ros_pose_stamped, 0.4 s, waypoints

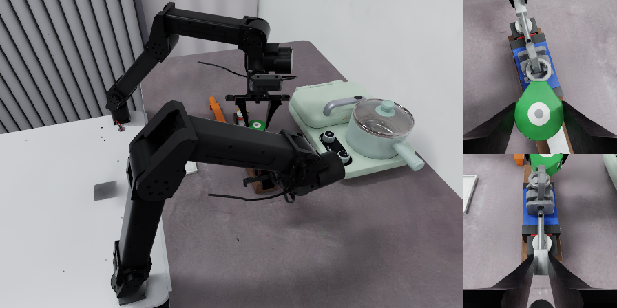R 366 -149 103, 4 74 -67, 100 -4 1, 15. L 381 5 123, -14 -47 -87, -96 27 1, 50. Camera 136 -619 687, 19 68 -71, 96 -27 -1
right_pose: {position: {x: 0.3663, y: -0.1490, z: 0.1030}, orientation: {x: -0.658, y: -0.633, z: -0.296, w: 0.279}}
right_gripper: {position: 0.0150}
left_pose: {position: {x: 0.3810, y: 0.0047, z: 0.1227}, orientation: {x: 0.585, y: -0.770, z: 0.152, w: 0.205}}
left_gripper: {position: 0.0496}

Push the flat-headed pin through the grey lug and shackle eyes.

right_pose: {position: {x: 0.3658, y: -0.1345, z: 0.1035}, orientation: {x: -0.651, y: -0.633, z: -0.305, w: 0.286}}
right_gripper: {position: 0.0000}
left_pose: {position: {x: 0.3809, y: 0.0047, z: 0.1228}, orientation: {x: 0.585, y: -0.770, z: 0.151, w: 0.205}}
left_gripper: {position: 0.0382}
